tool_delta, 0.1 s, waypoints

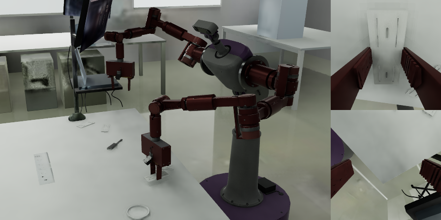R -262 657 2185, -1 100 -1, -96 0 27, 92. L -39 809 1427, 0 100 0, -54 0 84, 38. Base. Camera 848, 0 34 94, 100 0 0

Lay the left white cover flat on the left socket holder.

R500500500500500500500 L483514500500500518490 B500500500
